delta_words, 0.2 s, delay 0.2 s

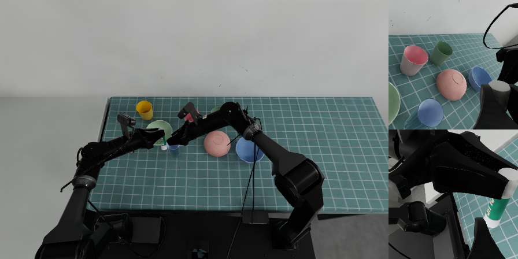R -80 664 313, -86 50 -13, 24 61 76, 43. L -129 653 331, 78 35 52, 62 -55 -57, 19. Camera 947, -1 89 46, 100 1 0

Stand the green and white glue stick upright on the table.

R left 17 down 10 near 3 close 1 L close 19
